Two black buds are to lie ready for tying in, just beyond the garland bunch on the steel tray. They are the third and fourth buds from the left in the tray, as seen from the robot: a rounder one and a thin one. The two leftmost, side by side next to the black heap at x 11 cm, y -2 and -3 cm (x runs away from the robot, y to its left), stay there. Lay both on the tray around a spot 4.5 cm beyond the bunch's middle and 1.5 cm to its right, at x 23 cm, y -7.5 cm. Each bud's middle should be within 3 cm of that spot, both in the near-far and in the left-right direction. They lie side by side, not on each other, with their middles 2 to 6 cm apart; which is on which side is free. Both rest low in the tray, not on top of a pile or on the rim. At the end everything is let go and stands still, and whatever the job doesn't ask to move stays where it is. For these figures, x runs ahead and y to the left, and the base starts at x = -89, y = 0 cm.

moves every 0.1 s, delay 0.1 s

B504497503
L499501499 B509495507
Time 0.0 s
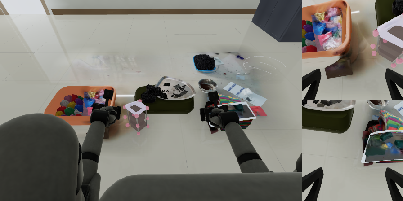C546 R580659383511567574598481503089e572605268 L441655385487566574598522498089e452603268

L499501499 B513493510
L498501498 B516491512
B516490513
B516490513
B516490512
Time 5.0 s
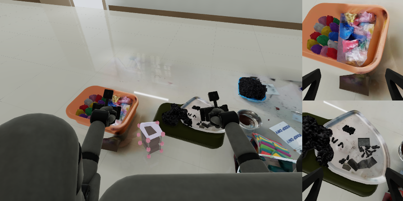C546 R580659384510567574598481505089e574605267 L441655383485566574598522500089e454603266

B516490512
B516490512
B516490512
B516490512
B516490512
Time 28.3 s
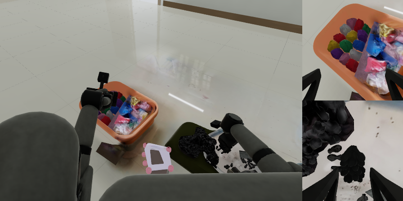C546 R597681342505600492583500555044e587596271 L442629384485566574598522500089e451600267

R498506501
R498505501
R498503500
R499501501
hold
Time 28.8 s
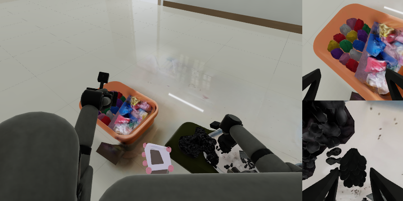C546 R597682342505600492583500555044e587596271 L442629384485566574598522500089e451600267

hold
hold
R499501501
R498501501
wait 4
R500501500500500500495
R501502500500500500495
R501502500500500500495
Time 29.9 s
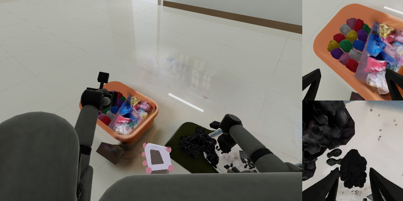C546 R596683342505600492584500555040e586596272 L442629384485566574598522500089e451600267

R500501500500500500495
R499501501500500500495
R500501501500500500495
R502499502500500500495
R504497504500500500495
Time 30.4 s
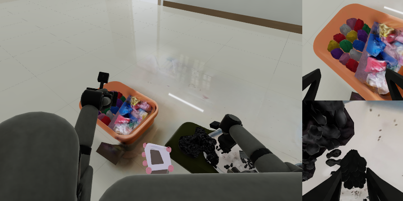C546 R596683343505600492584500555032e586596272 L442629384485566574598522500089e451600267

R505496505500500500495
R506496505500500500495
R506497503499500500495
R506497503499500500495
R504498502500500500495
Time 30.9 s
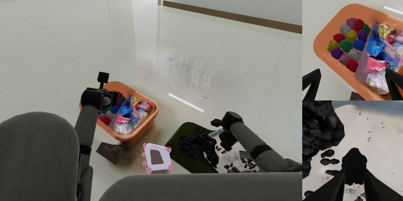C546 R598681345505600492584500555026e586595274 L442629384485566574598522500089e451600267

R503500501500500500495
R502501499499500500508
R501501499
hold
hold
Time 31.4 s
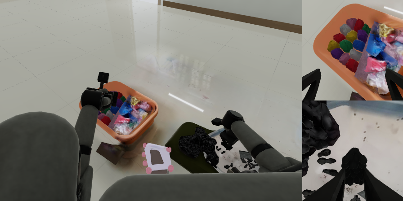C546 R599680346505600492584500555025e587594275 L442629384485566574598522500089e451600267

hold
hold
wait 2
R507499505500493501500
R512498510500487501500
R513497508500490500500
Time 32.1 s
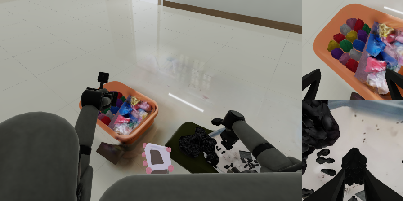C546 R602679348505600493577500563025e588593275 L442629384485566574598522500089e451600267

R508499506499492501500
R505502505499492501500
R506502505500493501500
R505502505500493501500
R505501504500494501500
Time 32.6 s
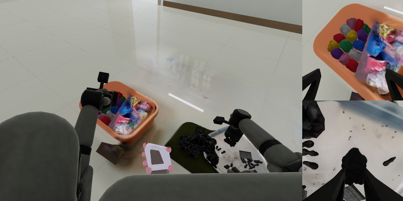C546 R605680351505600493569502572025e590590277 L442629384485566574598522500089e451600267

R504503503500496500500
R503506503500497500500
R501506502
R498503503
R497501504
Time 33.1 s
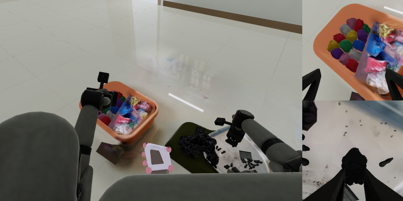C546 R607681351506599492565503576025e591589278 L442629384485566574598522500089e451600267

R498501503501500501517
R498502502501499501517
R498502502501500500511
R497502501
R498502500
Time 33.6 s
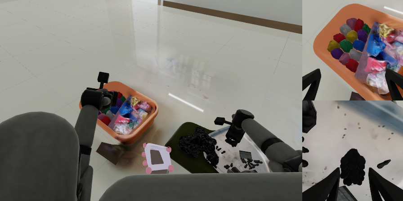C546 R607681352505600493565502576041e591589278 L442629384485566574598522500089e451600267

hold
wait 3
R500494500
R499486501
R497483498499491501500
R497486493498483502500
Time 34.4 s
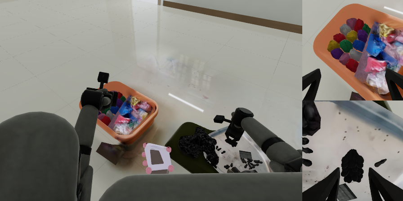C546 R606676354506600494562501578041e593589276 L442629384485566574598522500089e451600267

R494495486497480502495
R492500481497480501495
R488503480497480502495
R488503481497480502495
R490503482498480501495
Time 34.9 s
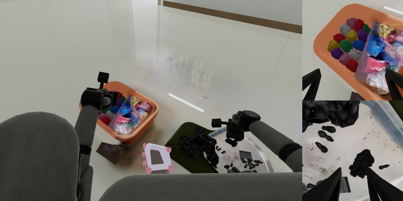C546 R601674348505600494530504595034e602585269 L442629384485566574598522500089e451600267

R489503482498479501495
R489504482498480502495
R490504483498480502495
R495503489498488501495
R495504491498490500495
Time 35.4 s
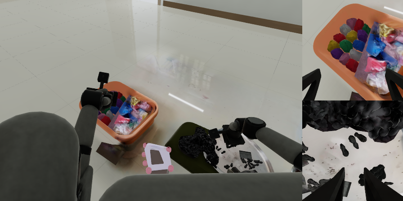C546 R595675341505600493498507600025e607582265 L442629384485566574598522500089e451600267

R494505491499488500495
R494506490499487501500
R499503495500492500500
R502505497500493499500
R501508496499492500500
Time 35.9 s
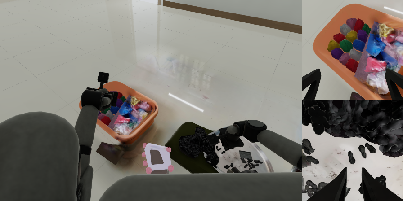C546 R593676339505600494481507598021e608581265 L442629384485566574598522500089e451600267

R501509496498491500500
R501507499499491500500
R498505503501492501500
R498504501500495501500
R499502500
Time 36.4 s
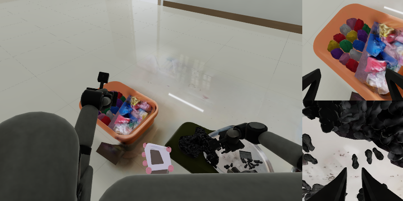C546 R594680337505600492469509595021e608581265 L442629384485566574598522500089e451600267

hold
hold
hold
hold
hold
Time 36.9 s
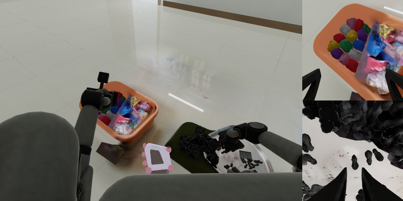C546 R594680338505600492469509595021e607581266 L442629384485566574598522500089e451600267

hold
R500504499
R500507498
R500509498
R499510499
R499509499
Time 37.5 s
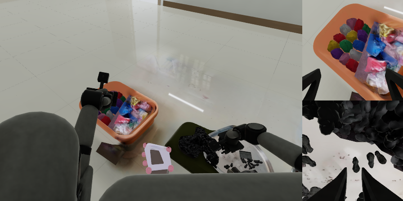C546 R594683337505600492468509594021e606582266 L442629384485566574598522500089e451600267

R500508500
R500505500501500500495
R500502501501501500495
R500500501501501500492
R500500501500500500493
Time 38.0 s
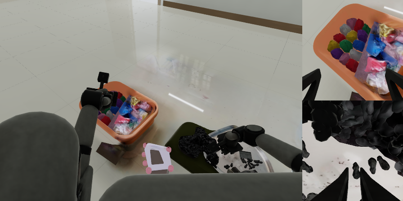C546 R594684337505600492468509594014e605583267 L442629384485566574598522500089e451600267

R501500501500500500494
R501501500500501500495
R501501500500501500495
R500501499500500500495
R500501499500500500495
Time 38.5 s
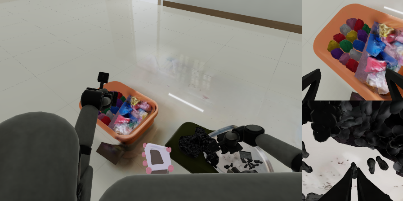C546 R594684337505600492468509594007e606583266 L442629384485566574598522500089e451600267

R501501500500500500506
hold
R500493501
R499485501
R500477501
R502475499
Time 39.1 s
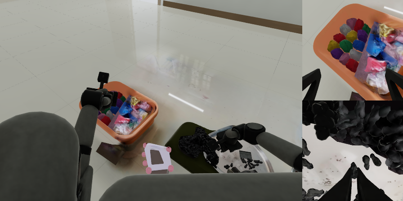C546 R592679338504600493468508594007e607581266 L442629384485566574598522500089e451600267

R503486498
R503497498
R502502497
R502502497
R501502497
R501502498
R501502498
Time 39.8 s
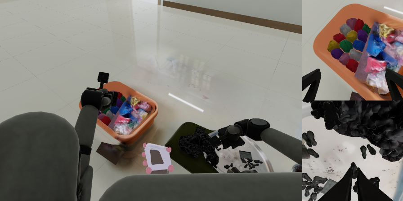C546 R593675339505600494468508594007e610578265 L442629384485566574598522500089e451600267

R500501498
hold
hold
hold
hold
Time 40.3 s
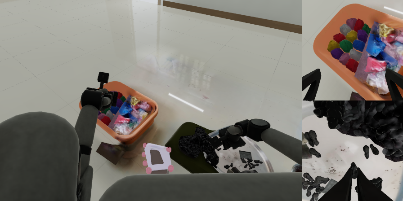C546 R593675338505600493468508594007e610578265 L442629384485566574598522500089e451600267

R505501504502508501500
R511501507503516502500
R515501508503519502500
R514501510504519502500
R513502509504520502500
R511503508504519503500
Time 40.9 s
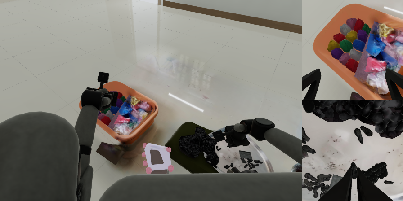C546 R600674342501600496499504600007e609580264 L442629384485566574598522500089e451600267

R512503508503519503500
R513503509503520502500
R512502510504519502500
R511502510504519503500
R512502509504519503500
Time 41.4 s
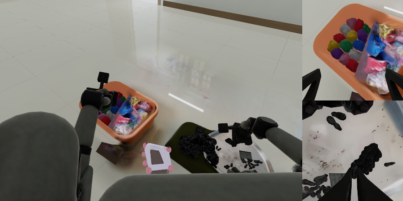C546 R607674346496600502533499595007e607583264 L442629384485566574598522500089e451600267

R512502509504519502500
R512503509504519502500
R512503509504520503500
R513502509503520503500
R512502509503519502500
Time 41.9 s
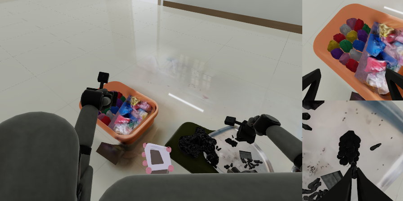C546 R614675349494599509563497578007e602588266 L442629384485566574598522500089e451600267

R512502510504519502500
R512500514505519502500
R512505511504520502500
R508509510504520502500
R503512507504518503500
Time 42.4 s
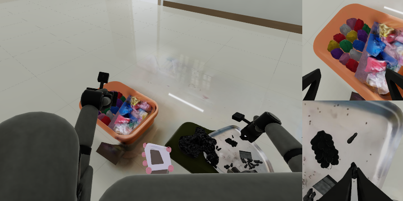C546 R621677353496599516586495551007e596591270 L442629384485566574598522500089e451600267

R499511505504515503500
R499510503503512501500
R499506502502507500500
R498505502501506501500
R501506501502508501500
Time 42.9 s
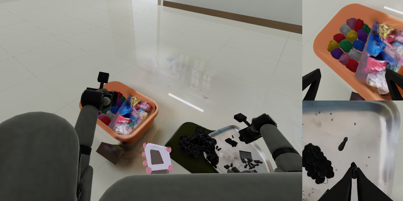C546 R621681354497598520594496535007e590594273 L442629384485566574598522500089e451600267

R501508501502509501500
R499509501502509501500
R498507501501508501500
R499503503501504501500
R499501503
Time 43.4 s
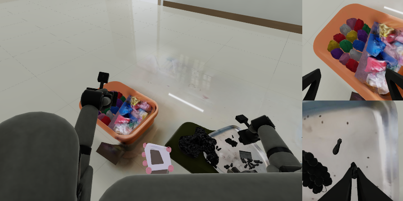C546 R621684354498598522597497523007e587594275 L442629384485566574598522500089e451600267

hold
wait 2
R498501506
R496501510
R496501508
R497500504
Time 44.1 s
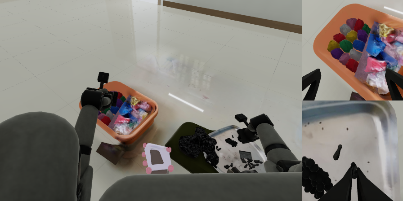C546 R620684356497597522598498522007e586594277 L442629384485566574598522500089e451600267

R501501500500499499514
R501502500500500499513
R501489498500500499509
R500477496
R497467489500499499521
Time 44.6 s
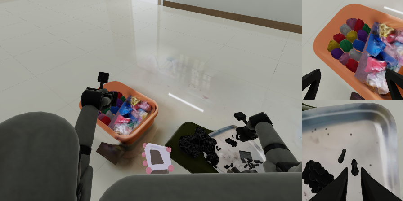C546 R619678357498597524598497522019e587595274 L442629384485566574598522500089e451600267

R493467480499500499521
R483472474498500500512
R480475473
R488488482
R497500492
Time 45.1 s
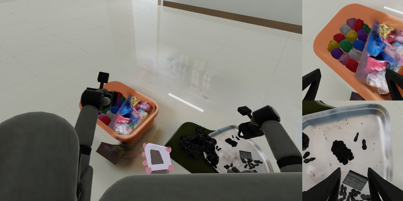C546 R613662349499597524598496521038e592598261 L442629384485566574598522500089e451600267

R500505495
R499504497
R499503498
R499502499
hold
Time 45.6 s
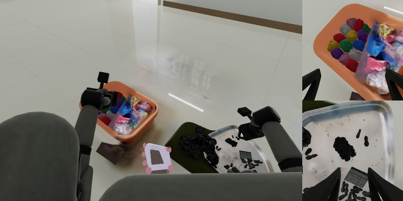C546 R613663348499597523598496521038e593598260 L442629384485566574598522500089e451600267

hold
hold
hold
hold
hold
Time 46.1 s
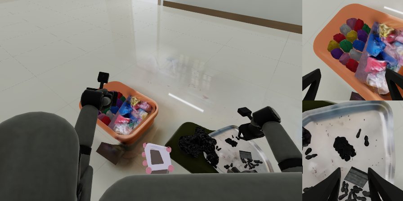C546 R613663348499597523598496521038e593598260 L442629384485566574598522500089e451600267

hold
hold
hold
hold
hold
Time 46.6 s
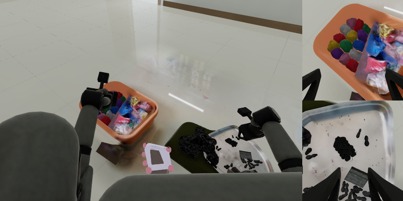C546 R613663348499597523598496521038e593598260 L442629384485566574598522500089e451600267

done
